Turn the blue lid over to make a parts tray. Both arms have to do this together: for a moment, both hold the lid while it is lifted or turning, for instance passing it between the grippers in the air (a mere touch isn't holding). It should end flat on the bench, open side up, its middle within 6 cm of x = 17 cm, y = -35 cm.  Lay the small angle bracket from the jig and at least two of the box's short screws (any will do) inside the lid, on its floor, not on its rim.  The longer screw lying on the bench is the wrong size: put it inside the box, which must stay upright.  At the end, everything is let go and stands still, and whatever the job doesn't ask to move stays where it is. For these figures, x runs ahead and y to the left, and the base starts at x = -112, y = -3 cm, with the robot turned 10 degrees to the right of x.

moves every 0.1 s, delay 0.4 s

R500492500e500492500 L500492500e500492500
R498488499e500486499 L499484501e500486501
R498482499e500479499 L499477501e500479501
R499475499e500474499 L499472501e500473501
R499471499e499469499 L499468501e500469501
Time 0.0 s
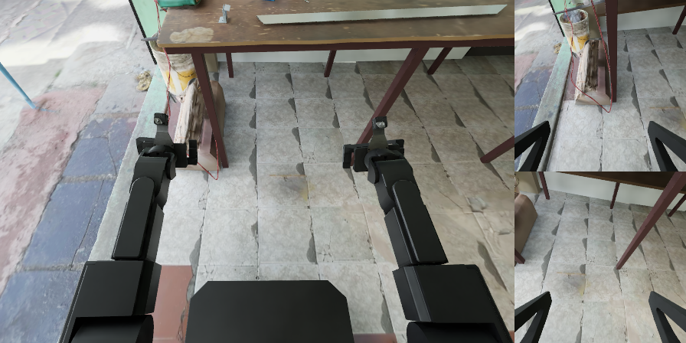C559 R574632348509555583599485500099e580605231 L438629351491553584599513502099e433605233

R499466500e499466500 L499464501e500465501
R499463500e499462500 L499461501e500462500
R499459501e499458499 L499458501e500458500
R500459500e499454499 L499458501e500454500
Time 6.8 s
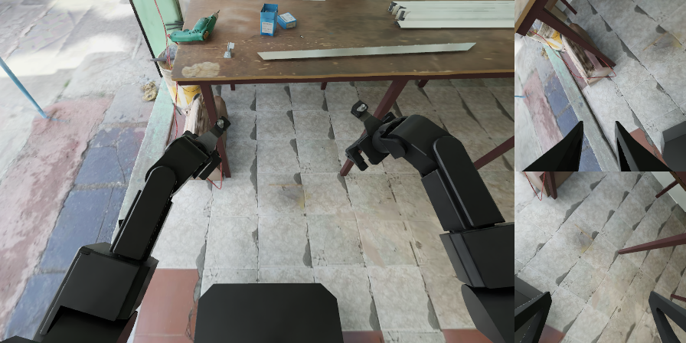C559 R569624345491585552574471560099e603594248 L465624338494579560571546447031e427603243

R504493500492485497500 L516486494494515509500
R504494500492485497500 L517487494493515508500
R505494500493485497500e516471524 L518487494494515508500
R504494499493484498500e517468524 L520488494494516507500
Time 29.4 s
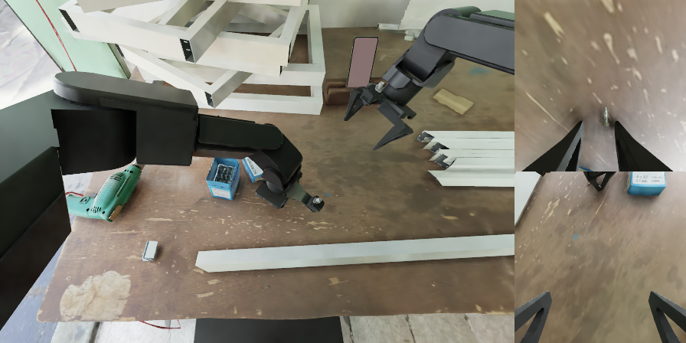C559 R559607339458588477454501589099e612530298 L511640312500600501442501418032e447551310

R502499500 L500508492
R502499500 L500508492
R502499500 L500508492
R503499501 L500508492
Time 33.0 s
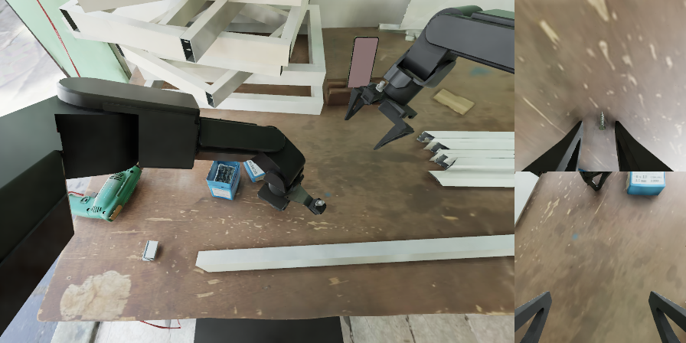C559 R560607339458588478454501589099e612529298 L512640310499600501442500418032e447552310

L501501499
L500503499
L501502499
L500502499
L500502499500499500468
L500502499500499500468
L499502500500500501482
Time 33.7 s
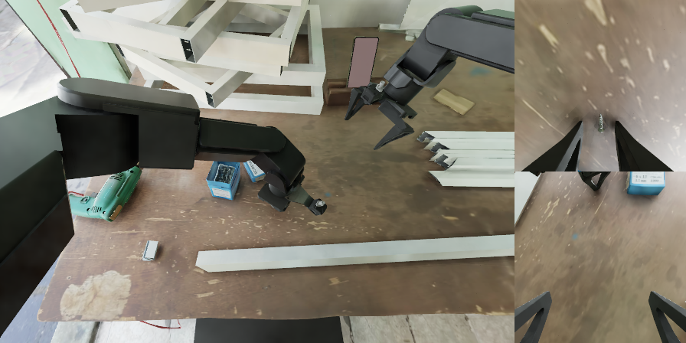C559 R560607339458588478454501589099e612529298 L512640310499600500442500418032e447553310

L498502501
L498502502
L496502503
L495502504
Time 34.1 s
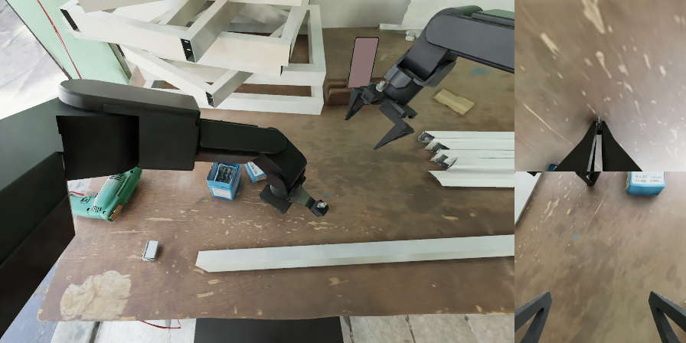C559 R560607339458588478454501589099e612529298 L513640309500600500442500418005e447553309

L496502504
L496502504
L496502504
L496502504
L496502504
L496501503
L496501503
L496502503
L496502503
L496501503
L496501503
L496502504
L493487504500501501496
L491473505500503501496
L485468511501510500496
L479467519501516499496
L471472525502516500496
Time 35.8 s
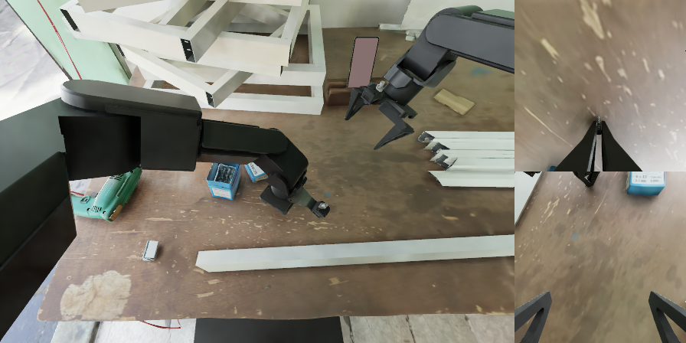C559 R560607339458588478454501589099e612529298 L514640307500600498442498418005e447552310

L471474522501515501496
L474474518500516500496
L475472519501516500496
L475471519501515499496
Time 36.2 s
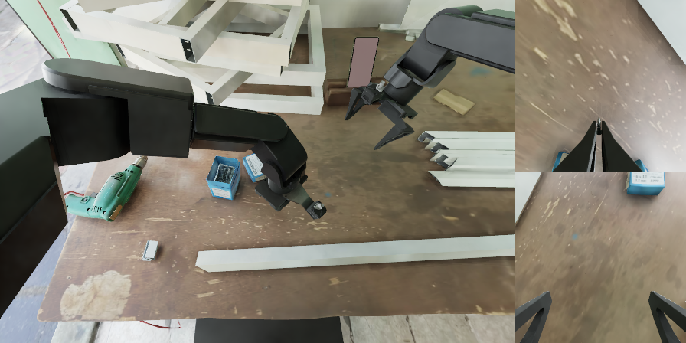C559 R560607339458588478454501589099e612529298 L509631308500600495425496433005e445545312

L476470520501516498496
L477470516500516498496
L478471515500516498496
L479471513500516498496e491448504
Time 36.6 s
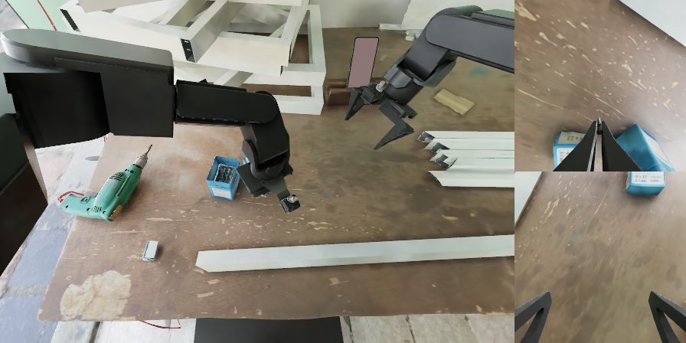C559 R560607339458588478454501589099e612529298 L500624311497600492410494456005e440538313

L477473513500517498496e496438504
L468475518502519501496
L468480512500516500496
L476487508501509501496
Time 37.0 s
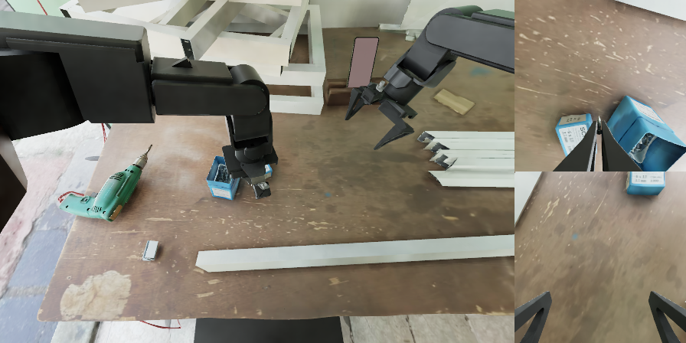C559 R560607339458588478454501589099e612529298 L494617314500599486402497479005e436529313

L478490508501506501496
L481492509500509499496e483491494
L476491512501507500496e478492493
L481492509500504498496
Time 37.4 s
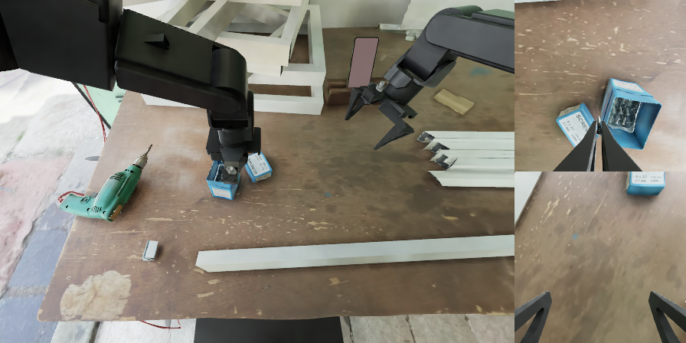C559 R560607339458588478454501589099e612529298 L487612318497599487400498502005e435514314

L487495507501504499496
L488496508502502500496
L488496509502502500496e482505495
L487497509e480508494
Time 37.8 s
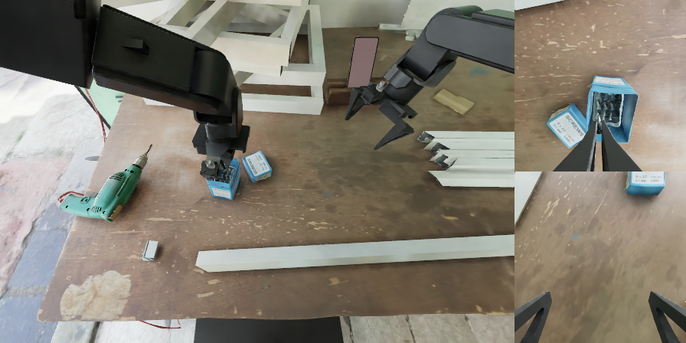C559 R560607339458588478454501589099e612529298 L481611319497599485401499515005e432512313

L492501502499499497496
L492504499
L491500504
L492498503e489503496
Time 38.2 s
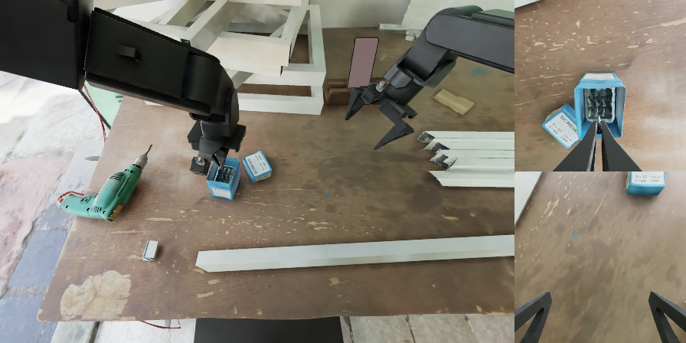C559 R560607339458588478454501589099e612529298 L478611322495599487402498522005e430512312

L492498504e489503496
L495498501
L495496504
L496495504
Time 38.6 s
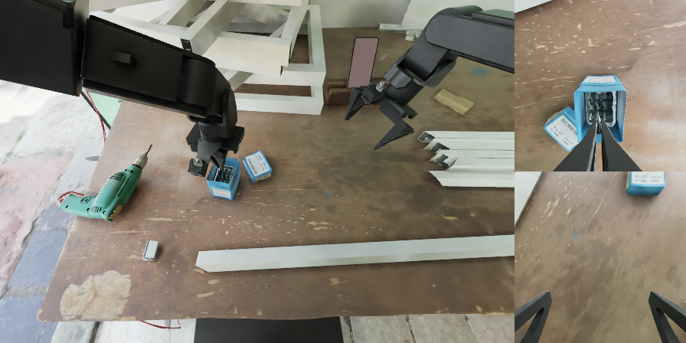C559 R560607339458588478454501589099e612529298 L477613321496599485403499524005e427514312

L495495504
L495495504
L495495504
L495496504
L495496505
L495495505
L495495504
L498504502
L500511500
L500510498
L498508502e493515497
L497506506e491514497
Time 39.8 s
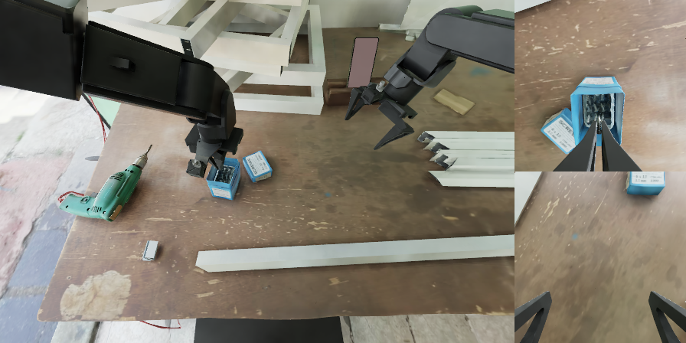C559 R560607339458588478454501589099e612529298 L477614320496599484403500523005e427516311

L499509500
L495504502
L494502506
L495503506
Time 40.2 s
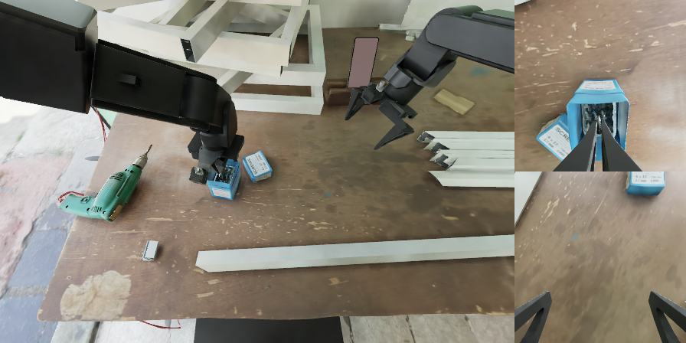C559 R560607339458588478454501589099e612529298 L479619319497599485403501524005e426521311

L495505504e493510497
L495505503e492511496
L496505502
L493501507502498500496
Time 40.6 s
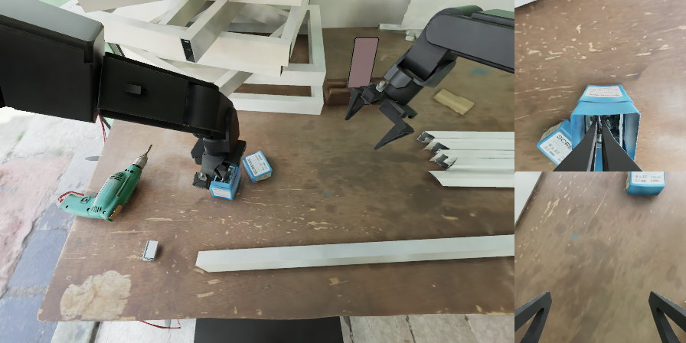C559 R560607339458588478454501589099e612529298 L478621318497599484403501523005e426524311

L493498508502497500496
L493497506
L494497505
L493497505
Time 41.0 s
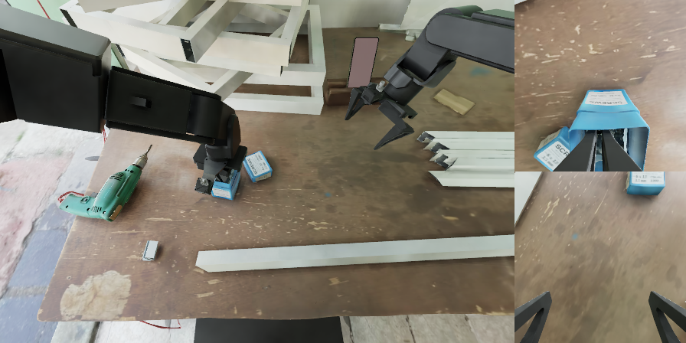C559 R560607339458588478454501589099e612529298 L479624317496599484403500524005e426528311

L493497505
L493497505
L493497505
L495498504
L498498503
L499498503
L499498503
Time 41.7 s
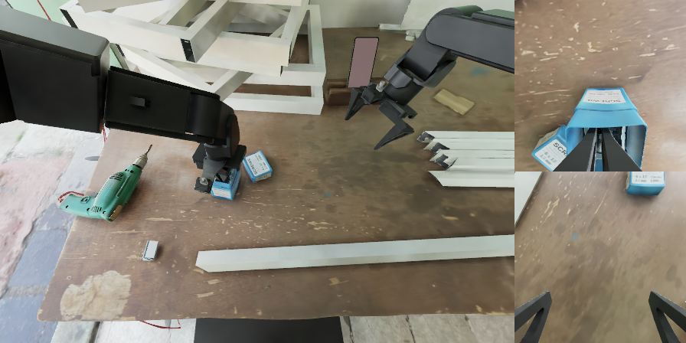C559 R560607339458588478454501589099e612529298 L478624318497599484403501523005e425528310

L499498503
L499498503
L499498503
L499498502
L499498502
L500498501
L500498501
L500498501
L500498501
L500498501
hold
L500499501500501500514
L500499500500501500506
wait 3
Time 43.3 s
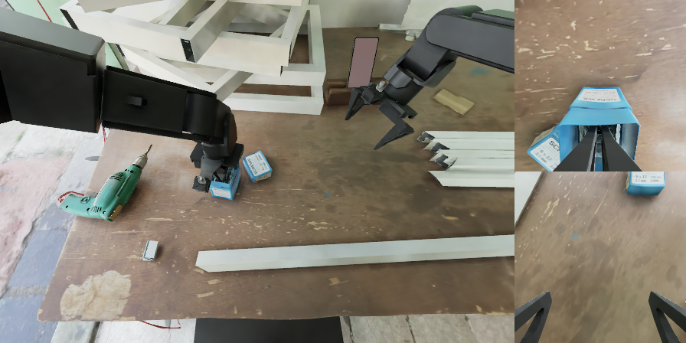C559 R560607339458588478454501589099e612529298 L477624318497599484402500522006e424528310

hold
hold
hold
hold
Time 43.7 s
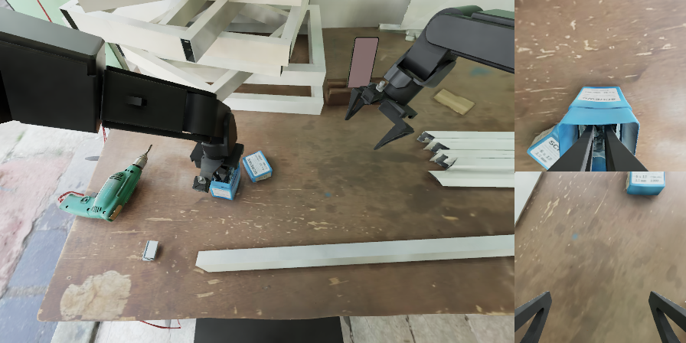C559 R560607339458588478454501589099e612529298 L477624319497599485402500522010e424527310

L500491501
L501483502
R486504500500501501500 L501473506
R471508500e486503510 L502467507
R460512500499500503500e480505514 L503465507
R459517497498498501500 L504473505501497496540
R458514499 L503481503502495493540
R460516497498500502500 L501487500501494491540
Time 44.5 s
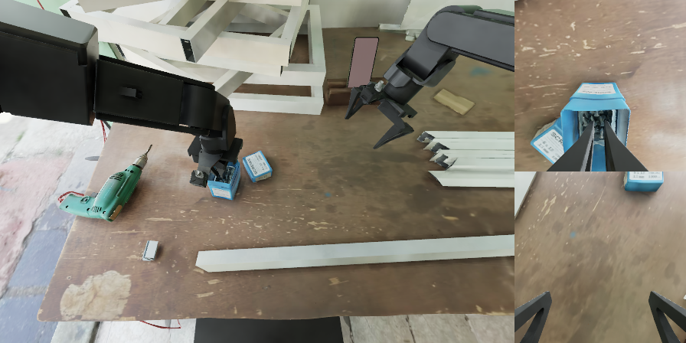C559 R556606340455587480458499591099e611530299 L477617320496599485402499522010e423524310

R458516496497500503500 L501491498499493490540
R457515497498500503500e472510513 L503493499499493489536
R457514498499500503500e472509512 L503497496498492489520
R462516495498498500500 L502498494498492489506
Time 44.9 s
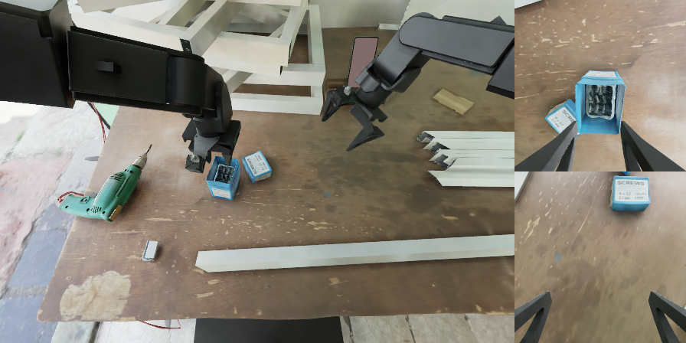C559 R543611341455587479457499590099e603533303 L477609323504599487401506516055e418520308

R459514497498500502500 L503497495498493488500
R458517495498500502500 L503496495497493489500
R459518493497500502500 L502497497497493489500
R459516495497500503500 L504496497498493488500
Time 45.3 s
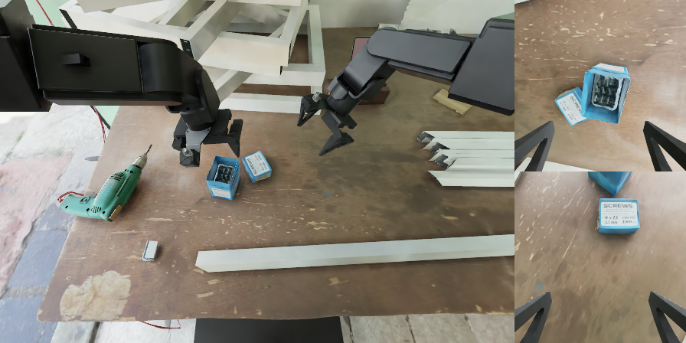C559 R529615341452585480458498591099e595536307 L477606324518598489402519506091e410521303

R459515496498500503500 L501497497497492489500
R472511495 L500499496497496494500
R487507494 L502497498497494491500
R496505496 L504494500496491486500e483518482
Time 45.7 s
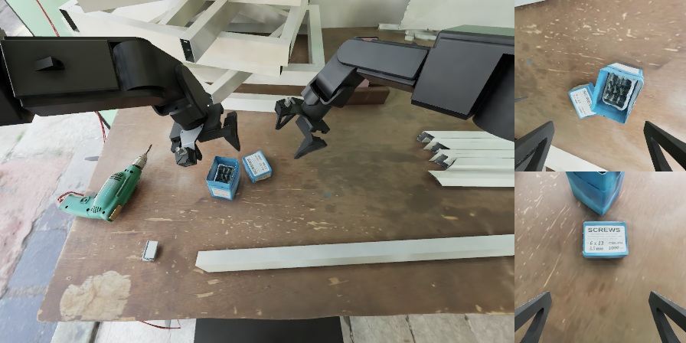C559 R514619342449584479460498591099e584540310 L479603324536593490407536494091e402526298

R496504496 L499496500495489484500
R495504495 L500496499493489483500
R495504495 L499496503493489484500
R495504495 L499495505494489484500
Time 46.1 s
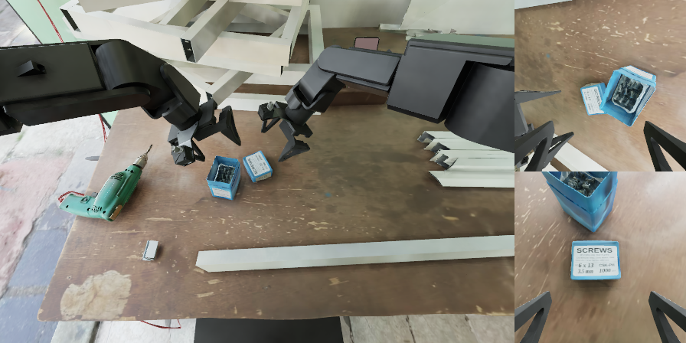C559 R508621342448583479460498592099e579543311 L480601324548587491413547487091e397529293

R495503495 L497496504493490485500
R495503495 L497497502492491485500
R495504494 L498496504492491484500
R495503494 L497496503491492484500
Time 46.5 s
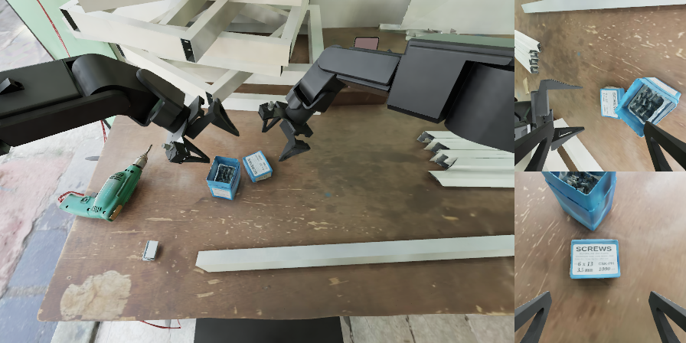C559 R508621342448583479460498592099e579543311 L481598324569572492430565471091e391536286

R495503494 L497497503490492485500
R495504494 L497497504490492485500
R495504494 L498497504490494484500
R495503494 L497498504490494484500
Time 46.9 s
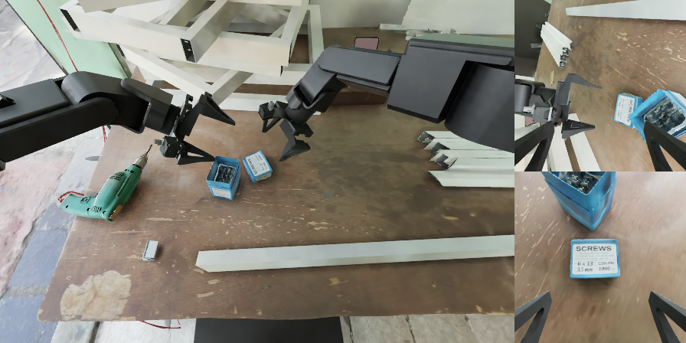C559 R508622342448583479460498592099e579543311 L482594325586550495453576455091e387541279

R495503494 L497501504494496491500
R495503494 L499500502493497491500
R495504494 L502494503491497485500
R495504494 L501500502494498490500
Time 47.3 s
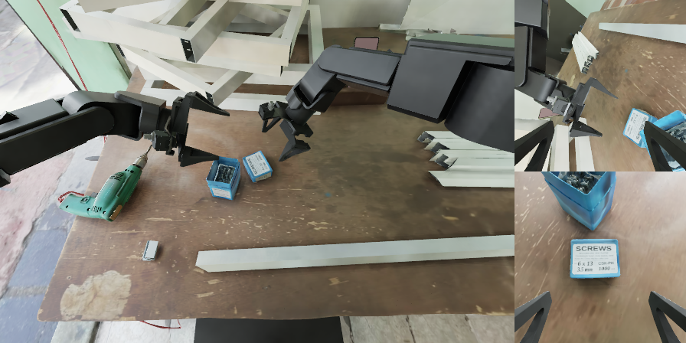C559 R508622342448583479460498592099e579543311 L482591326596527497476578442091e386546276

R495504494 L501502502493498491500
R495503494 L505494502491498485500
R495503494 L506499502494498490500
R495503494 L507505500497500497500
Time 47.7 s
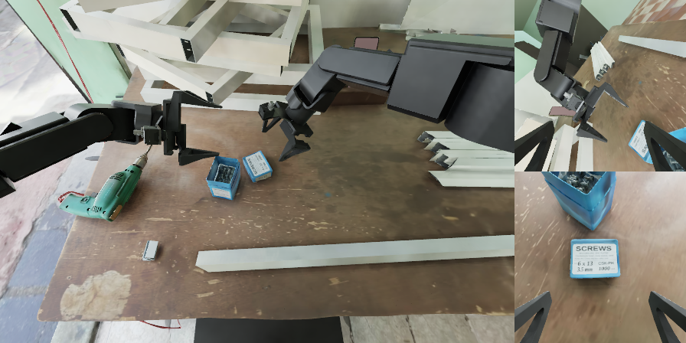C559 R508622342448583479460498592099e579543311 L480589327599514499489575435091e386549274

R495504494 L506501499
R495503494 L506500500
R495503494 L507500500
R495504494 L507500500
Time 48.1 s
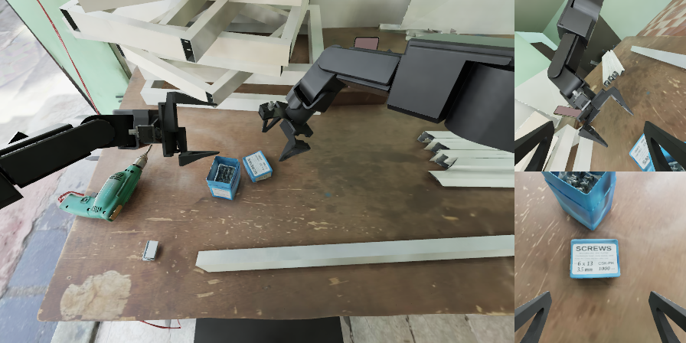C559 R508622342448583479460498592099e579543311 L480588327600503501499571429091e387551273

R495504494 L507500500
R495503494 L507499500
R495503494 L507500500
R495503494 L505500499
R495503494 L503500500
R495504494 L503500500
R495503494 L503500500
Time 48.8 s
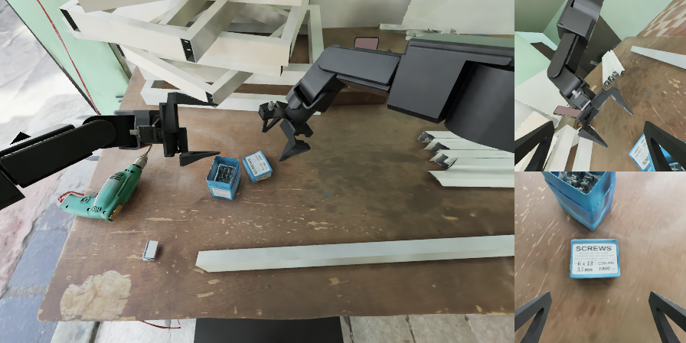C559 R508622342448583479460498592099e579543311 L480588327600502501499571429091e387552273

R495502496 L504500500
R495501497 L504500500
R495501497 L503500499
R495500497 L502500499
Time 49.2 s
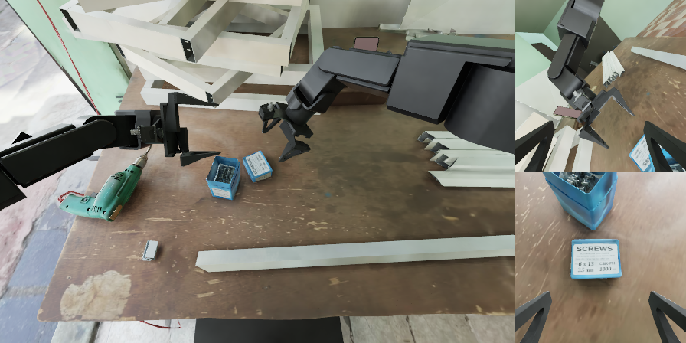C559 R508622342448583479460499592099e579543311 L480588328600502501499571429091e387552274

R495500497 L502500499
R495500497 L502500499
R495500497 L502500499
R495500497 L502500499
R495501497 L502500499
R496501497
R496501497
R496500498
R496500498
R497501498
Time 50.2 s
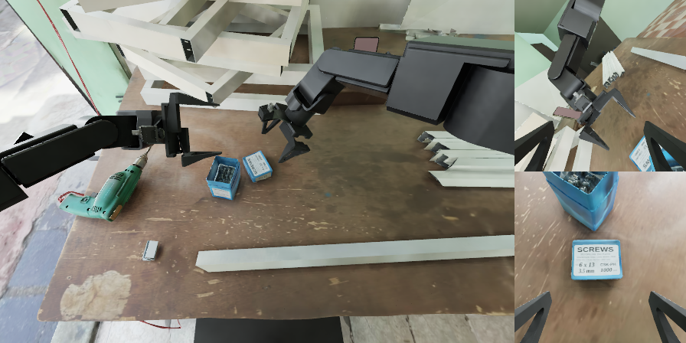C559 R508622341448583478460499592099e578543311 L481588327600502500499571429091e387552274

R497501498
R497500498
R497501498
R497501498
R497501498
R497501498
R489513493501499496500
R482524488503499491500
R478524483502498493500
R482520485500498498500
R489517492
R490518493
R490521493
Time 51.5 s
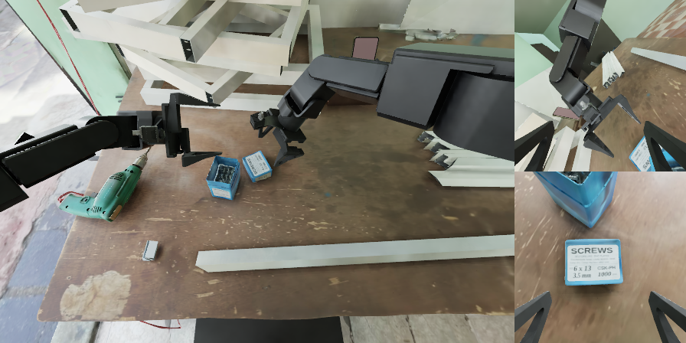C559 R503629339456588482460499592099e574546311 L481588327600502500499571429091e387552274

R494514495
R498506498
R500501501500500499461
R501501501500500499461
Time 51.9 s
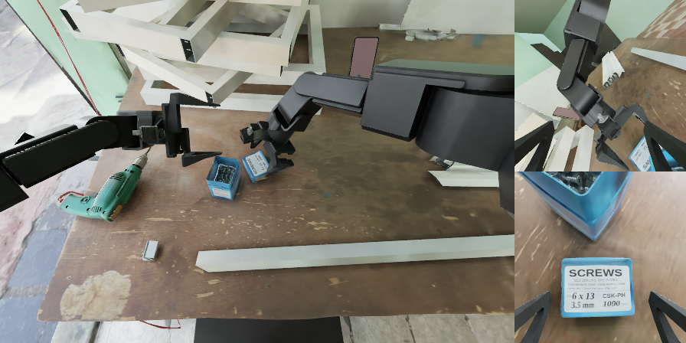C559 R499635337455588482459499591099e570550311 L481588327600502500499571429091e387552274

R499501500500500500476
R499500500500499500487
R500500500500499499487
R500500501501500499487
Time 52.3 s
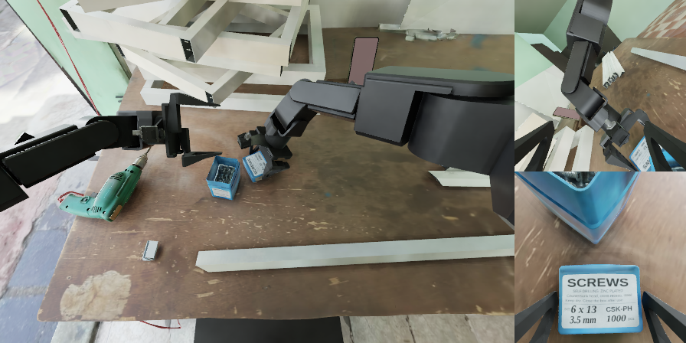C559 R499637336456588481460499592074e568551310 L481588327600502500499571429091e387552274

hold
hold
hold
hold
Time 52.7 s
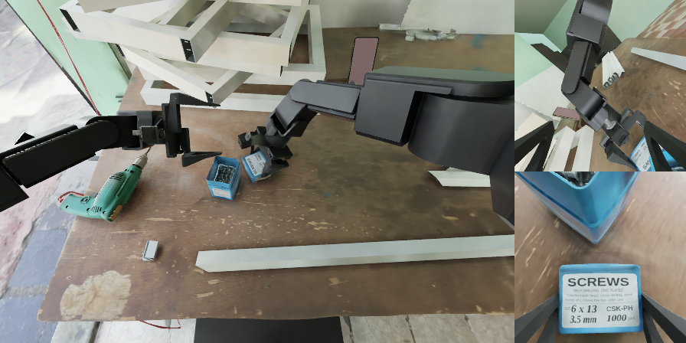C559 R498637336455587481459499591074e568551310 L481588327600502500499571429091e387552274

R503492502
R507485504
R511476504500502502490
R516466507501505504490
R514469508502511507490
R507476504502515510490
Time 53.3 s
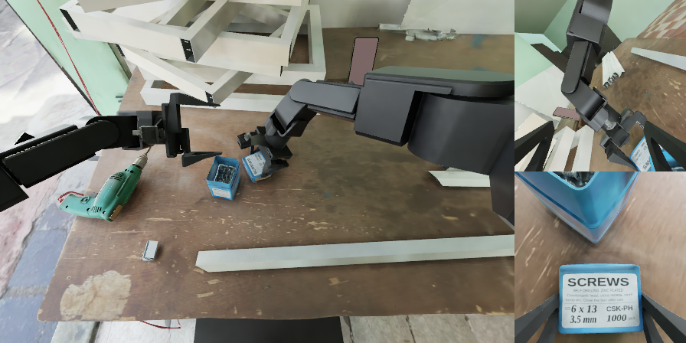C559 R498636336457588481459500591074e571551310 L481588327600502500499570429091e387552274

R502481494500514512490e539517480
R501487487497513513490e536522477
R500486488496514514490
R502483493498514513490
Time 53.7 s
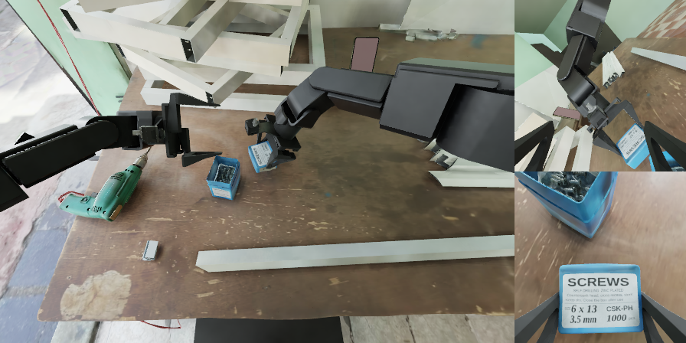C559 R503625340448585491475495597074e582551307 L481588327600502500499570429091e387552274

R503481494498513514490
R504484491496512514490
R504485492496512514490
R503483493496512515490
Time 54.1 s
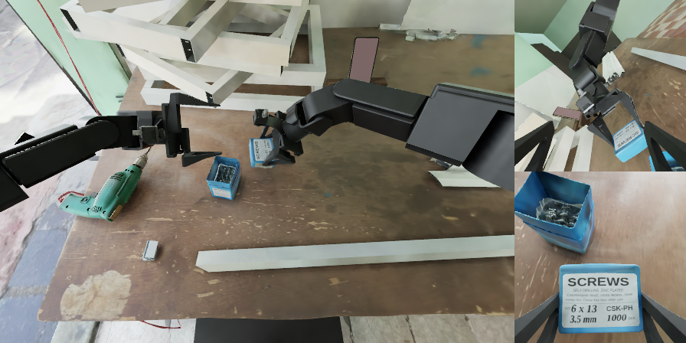C559 R502620338433574501497495600074e594557300 L481588327600502500499570429091e387552274

R504483493495511515490
R504484493495510515490
R505484495494510516490
R505484495494510516490
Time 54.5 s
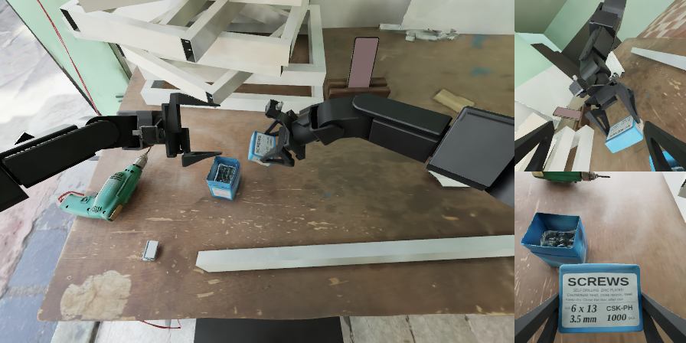C559 R502614336421560511516503599074e602562292 L481588327600502500499570429091e387552274

R506484496494510515490
R505484494493508516490
R505484495494507516490e507515479
R506485496494507516490e506515479
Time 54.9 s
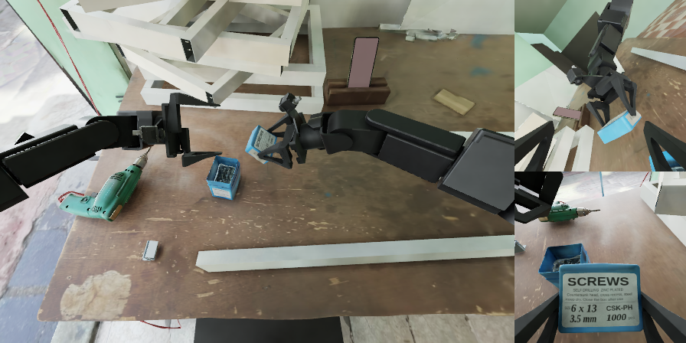C559 R502609335411542519528516595074e606568285 L481588327600502500499570429091e387552274

R505484496492507518490
R504483495493505517490
R504483496494504517490
R504484495493504518490
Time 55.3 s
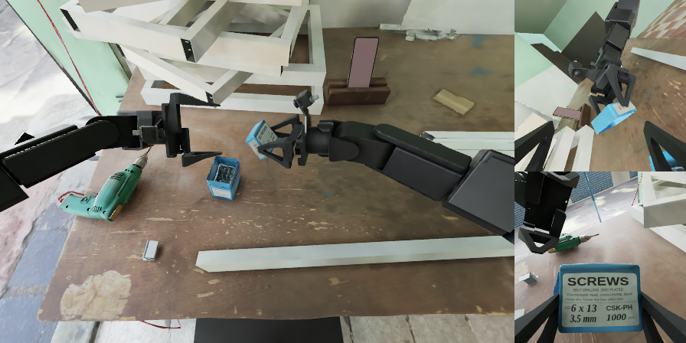C559 R503603334406522527533534588074e609573278 L481588327600502500499570429091e387552274

R503486496492503518490
R503487496492502518490
R500493500496502510490
R500496501496501508490
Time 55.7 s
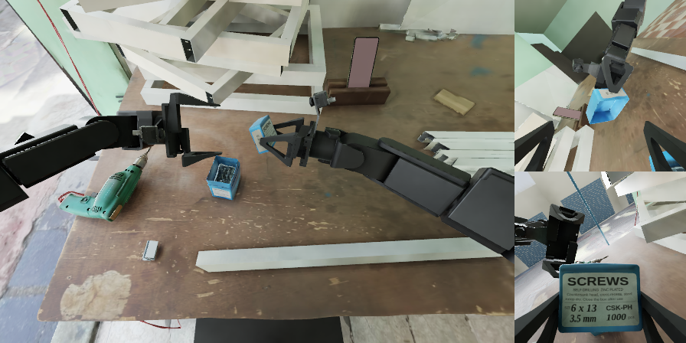C559 R504596332405501532528551581074e609578273 L481588327600502500499570429091e387552274

R501492500495500512490
R501493500495501512490
R501499501497501506490
R501498501497501506490
